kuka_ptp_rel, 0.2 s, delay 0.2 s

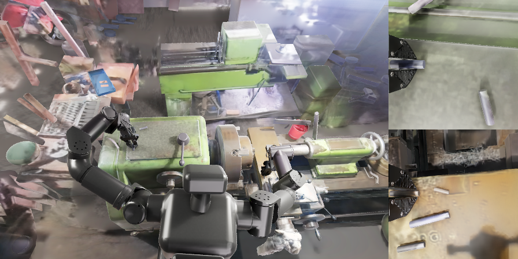R joints -48 -42 48 -51 -47 72 14, 431 -460 -262, 0 0 -100, 7 -100 0, 9. L joints 46 119 34 -84 163 59 50, 421 409 19, 0 0 -100, 23 -97 0, 13. Camera -200 23 1154, 56 2 -83, 7 -100 2

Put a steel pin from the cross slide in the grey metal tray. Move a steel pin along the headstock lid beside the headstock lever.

R: PTP_REL {A1 2.19, A2 -4.40, A3 -2.76, A4 -9.60, A5 -3.91, A6 3.71, A7 -3.06}
R: GRIP(0.0)
L: PTP_REL {A1 -1.65, A2 1.46, A3 0.76, A4 0.30, A5 0.75, A6 3.52, A7 0.36}
L: GRIP(0.0)
